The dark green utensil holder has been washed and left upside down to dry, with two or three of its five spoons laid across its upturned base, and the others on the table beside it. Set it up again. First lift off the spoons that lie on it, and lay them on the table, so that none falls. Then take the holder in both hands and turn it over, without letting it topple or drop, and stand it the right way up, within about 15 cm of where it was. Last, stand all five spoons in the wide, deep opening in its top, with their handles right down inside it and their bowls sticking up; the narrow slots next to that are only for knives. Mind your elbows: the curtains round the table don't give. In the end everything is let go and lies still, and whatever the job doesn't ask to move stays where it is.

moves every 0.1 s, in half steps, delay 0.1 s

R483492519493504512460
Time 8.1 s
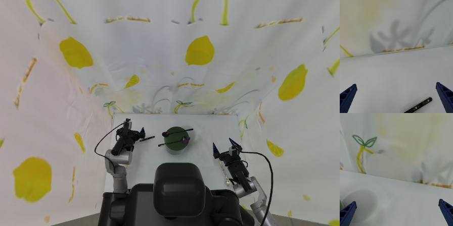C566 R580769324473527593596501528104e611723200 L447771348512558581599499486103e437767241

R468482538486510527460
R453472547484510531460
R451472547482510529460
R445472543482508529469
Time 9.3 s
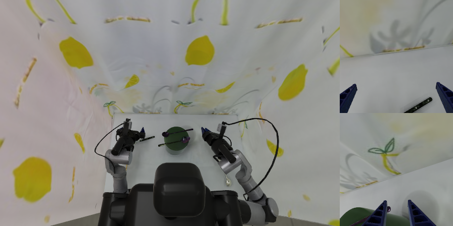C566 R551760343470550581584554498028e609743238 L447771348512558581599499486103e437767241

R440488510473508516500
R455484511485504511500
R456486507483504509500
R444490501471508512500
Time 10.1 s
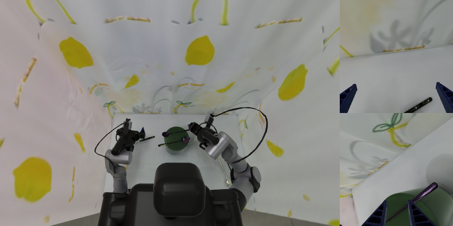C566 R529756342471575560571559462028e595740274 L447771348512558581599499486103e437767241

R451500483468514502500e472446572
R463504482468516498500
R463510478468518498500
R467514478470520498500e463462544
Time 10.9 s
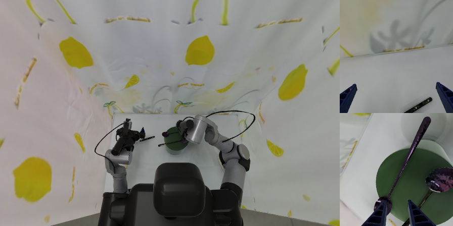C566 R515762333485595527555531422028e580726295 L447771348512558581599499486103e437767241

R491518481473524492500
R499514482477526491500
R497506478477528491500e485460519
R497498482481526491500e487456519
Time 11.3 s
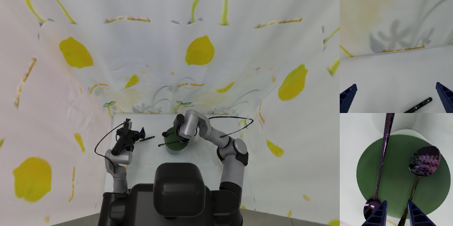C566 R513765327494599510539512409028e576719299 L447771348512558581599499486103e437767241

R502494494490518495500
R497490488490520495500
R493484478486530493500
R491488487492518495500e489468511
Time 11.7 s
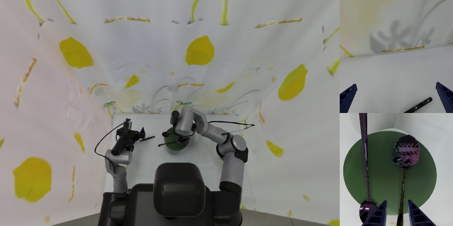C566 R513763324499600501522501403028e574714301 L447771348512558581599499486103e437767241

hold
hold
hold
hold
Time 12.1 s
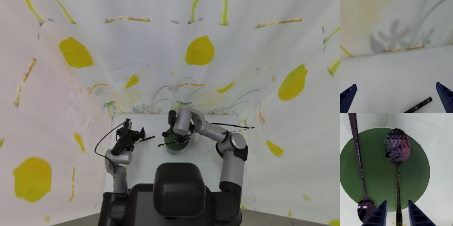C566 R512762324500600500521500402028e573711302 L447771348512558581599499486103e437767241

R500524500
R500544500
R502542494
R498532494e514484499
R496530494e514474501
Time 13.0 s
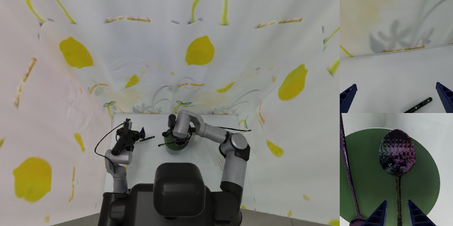C566 R512774324500600501520501402028e576710301 L447771348512558581599499486103e437767241

R500516496e508472503
R504512502
R500514498
R500510500
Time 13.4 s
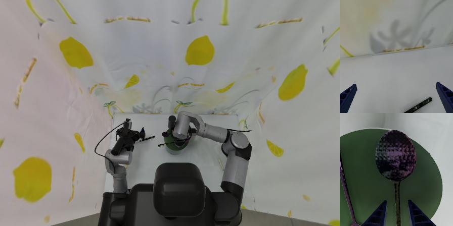C566 R512776323500600500520500402028e576708302 L447771348512558581599499486103e437767241

R500510500
R500510498e502492500
R500510498e502492500
R500510498
R500510498
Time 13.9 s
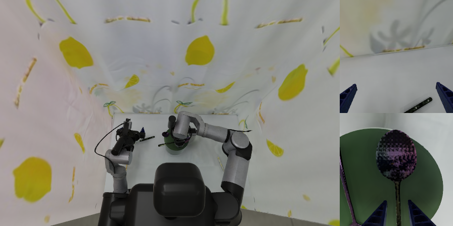C566 R512776323500600501520501402028e577707302 L447771348512558581599499486103e437767241

R500510498
R500510498
R500510498
R500510498
R500510498
R500510498
R500510498
R500510498
R500510498498498500472
R500510498498498500472
R500500500500500500485
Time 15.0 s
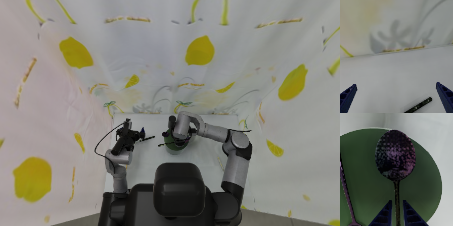C566 R512776323500600501521501402006e577707302 L447771348512558581599499486103e437767241

R500500500
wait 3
R500502498500500500514
R500504498500500500511
R500506498500500500507
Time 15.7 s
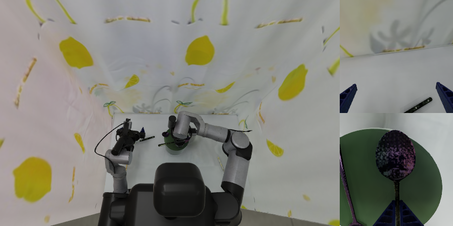C566 R512776323500600501520501402016e577706302 L447771348512558581599499486103e437767241

R500508498
R498506498e502490500
R498504498e500490502
R502504498
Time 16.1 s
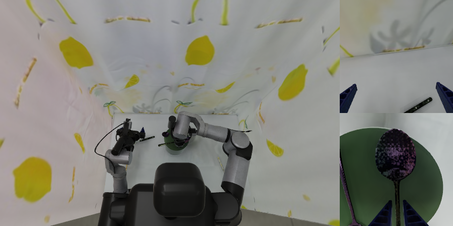C566 R512776323500600501520501402016e577706302 L447771348512558581599499486103e437767241

R502504498
R502504498
R502504498
R502504498
R502504498
R502504498
R502504498
R502504498
R502504498
R502504498
R502504498500500500485
R502504498500500500485
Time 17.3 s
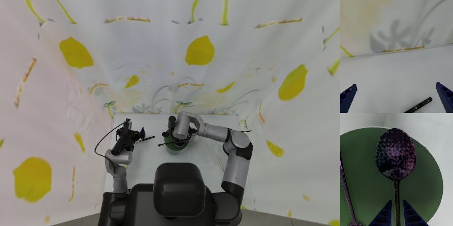C566 R512776323500600501521501402006e577705302 L447771348512558581599499486103e437767241

R502504502500500500495
R502504502
R502502502500500500496
hold
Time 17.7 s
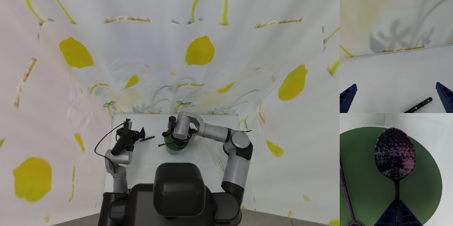C566 R512776323500600501521501402006e579704301 L447771348512558581599499486103e437767241

R512474497500498502496
R522444497500496504496e532460492
R540448494503490510496e561464478
R556470491503484516496
R547490485501488512496
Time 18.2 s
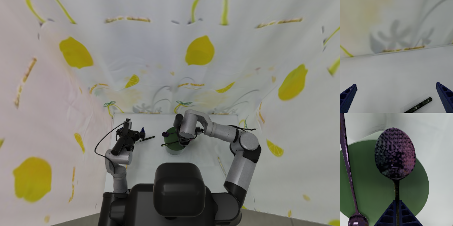C566 R520769321493600501528502404006e587700298 L447771348512558581599499486103e437767241

R545502487501486510496
R555512485499480510496
R567518486499482510496
R539510490498488508496
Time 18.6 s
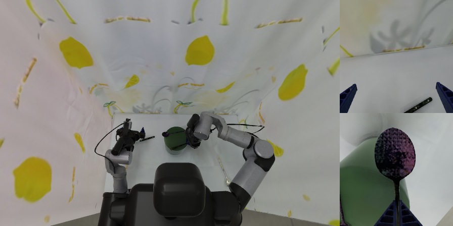C566 R532771319486599499539505408006e600701290 L447771348512558581599499486103e437767241

R538520492498488504496
R546530493498480504496
R560540492496480502496
R536524496498488502496
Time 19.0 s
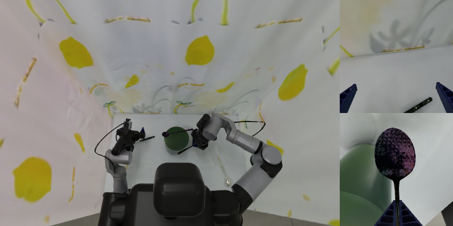C566 R541777317484599495551504414006e606703284 L447771348512558581599499486103e437767241

R528530496498490498496
R532546498500482498496
R542558495498482498496
R526536496498490498496
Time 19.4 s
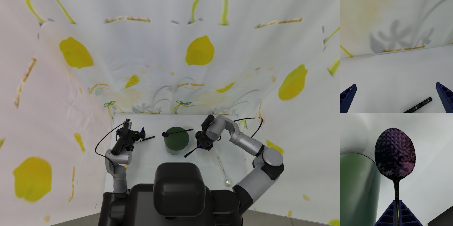C566 R548786316486599493561503421006e608706282 L447771348512558581599499486103e437767241

R522538501502490496496e502526494
R526552500504484496496e500532492
R532564494502484496496
R520540499502490498496
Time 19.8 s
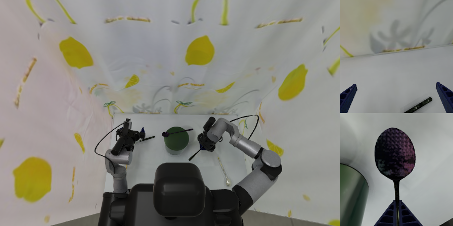C566 R555796316490599494568502427006e609710280 L447771348512558581599499486103e437767241

R518542499502490496496
R522554503506486494496
R528564496504486494496
R518542497504492498496
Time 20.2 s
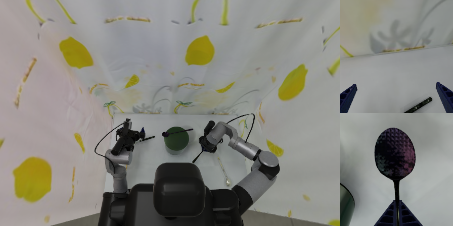C566 R560807316494600496575501434006e609714279 L447771348512558581599499486103e437767241

R516544499504492496496
R518550501506490496496
R518552497504490496496
R514538499504494496496
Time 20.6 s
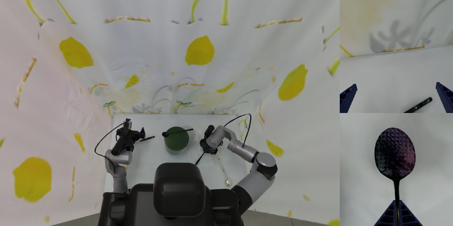C566 R564816316498600499579501438006e608718278 L447771348512558581599499486103e437767241

R504530500
R502526500500498500496
R502524500
R500518502502498500496
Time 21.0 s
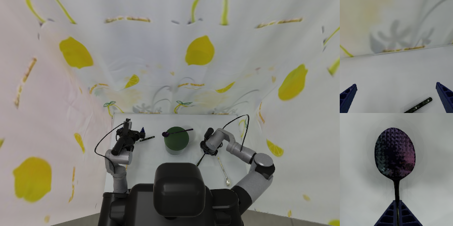C566 R565822316499600499580500440006e607721277 L447771348512558581599499486103e437767241

R498514502
R498512502
R500512502
R500512502
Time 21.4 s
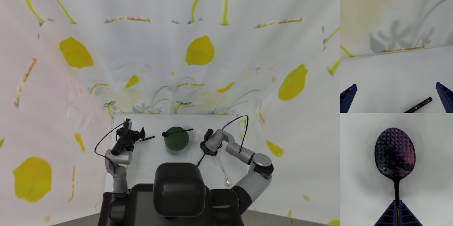C566 R566825316499600500580501440006e607723277 L447771348512558581599499486103e437767241

R498510502500498500496
R498506502
R496502502e498510494
Re500510494
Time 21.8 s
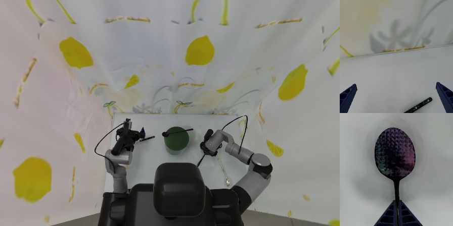C566 R566827316500600500581500441006e606724277 L447771348512558581599499486103e437767241

hold
hold
hold
R498498502502500500523
R498498502502500500523
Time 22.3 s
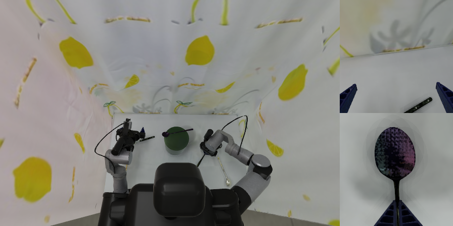C566 R566827316500600500581500441011e606725277 L447771348512558581599499486103e437767241

R498498500500500500516
hold
R498462502502502500500
R494426506502506500500
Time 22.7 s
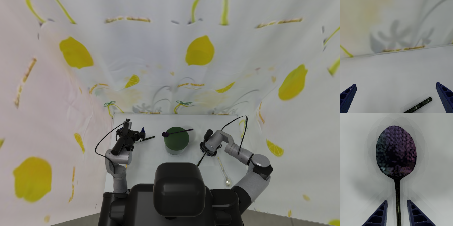C566 R565824315500600500580500440027e607723277 L447771348512558581599499486103e437767241

R481406519506512500500
R473406524508518500500
R462404528510524501500
R458404533512530501500
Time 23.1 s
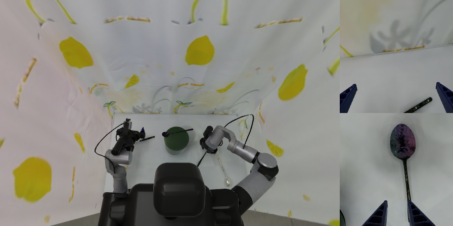C566 R561806319500600504571503429027e609716278 L447771348512558581599499486103e437767241

R452406535514530501500
R450406535516530501500e483488523
R446408535516528501500e478492527
R442410536516528503500
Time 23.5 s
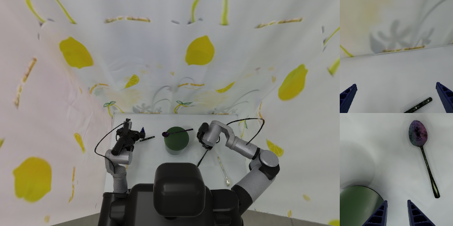C566 R551787326502599514552511415027e606711283 L447771348512558581599499486103e437767241

R438414536516526505500
R432418532516524505500
R424428529514522505500
R416438527512518507500
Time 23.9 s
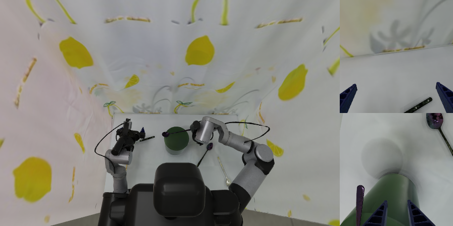C566 R537771332502597524534522408027e598708291 L447771348512558581599499486103e437767241

R419460521504514508500
R429478516498510506500e444474536
R441488512494508504500e452470529
R465492510
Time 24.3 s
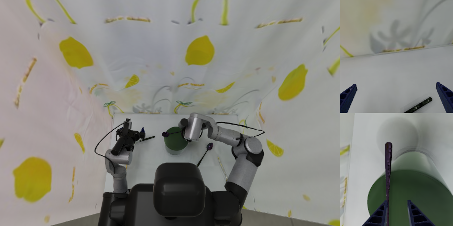C566 R522765335499597523525523406027e587706298 L447771348512558581599499486103e437767241

R470498506496504502500
R468502504492504502500
R468500504492502502500e471482514
R476500505494502500500e477478509
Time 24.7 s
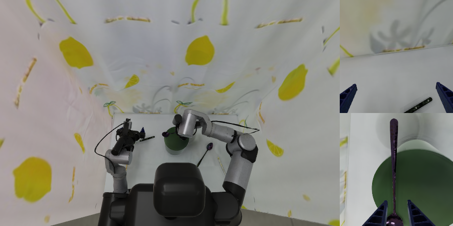C566 R515765336498598519523519405027e581704301 L447771348512558581599499486103e437767241

R480500507496502500500
R482500503
R486500503498502502500
R488500503496502502500
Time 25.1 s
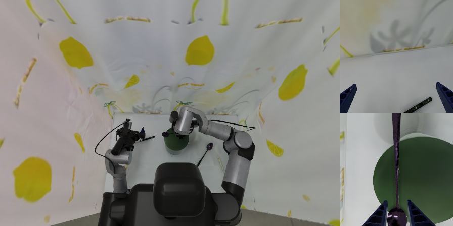C566 R512766337498599516522516404027e577702302 L447771348512558581599499486103e437767241

R488500503e488484505
R486498503498502500500e488480505
R492498504
R496500502
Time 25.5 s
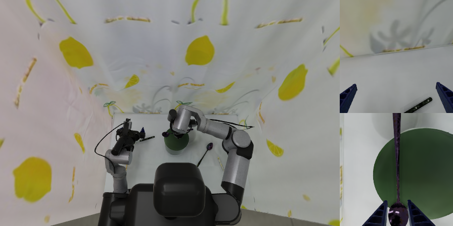C566 R509766337497599514521514403027e575700303 L447771348512558581599499486103e437767241

hold
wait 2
R498516502
R496530502
R498534498
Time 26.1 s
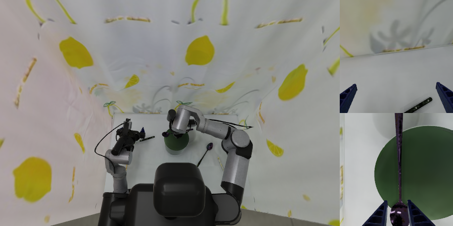C566 R509768337497599515521515403027e574701303 L447771348512558581599499486103e437767241

R500528500
R500522500
R500518500
R498516500
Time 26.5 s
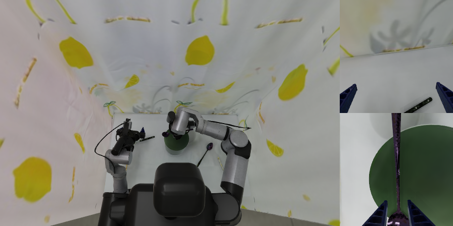C566 R509773337497599515521515403027e574703303 L447771348512558581599499486103e437767241

R500514500
R500514500
R500514500
R500514500
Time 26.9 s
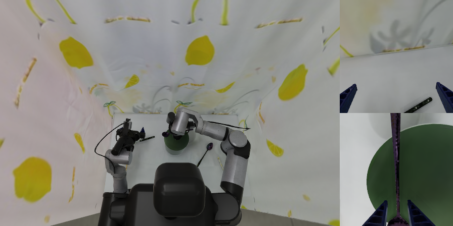C566 R508775338497599515521515403027e574705303 L447771348512558581599499486103e437767241

R500508500
hold
hold
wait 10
R502504500498498500473 L523506491493504486500
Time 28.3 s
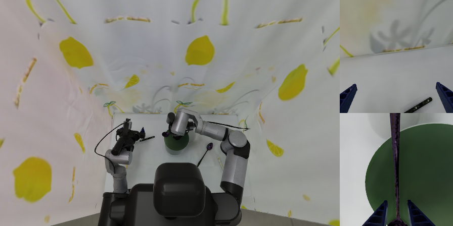C566 R508776338497599514521515403027e574705303 L447771348512558581599499486103e437767241

R502506500498498500473 L547512479486506473500
R500504500500500500487 L553512475484506467500e476496503
R500504498 L552512473482506467500e464494500
R500504498 L544514469480504471500
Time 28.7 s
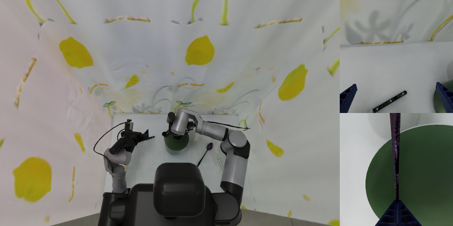C566 R508776338497599515521515403004e574705303 L457774343530562573595475483103e435767242

R500502498 L546510467480502469500
R504476500498502502497 L544506467478498469500e484496499
R508450502 L542504465478496469500e474496496
R525444516498506504497 L540506463478496473500
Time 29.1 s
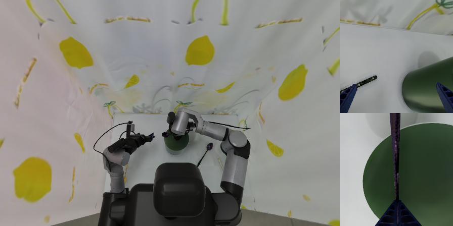C566 R509772337497599513520513403004e576704302 L467775336544564563587451489103e433767241

R535460520497508508497 L540506465478494471500
R556482527495516512497 L538502468478492471500e489498487
R564496530493518514497 L532506470478490473500e477496483
R543500521497512508497 L517506481487496487500
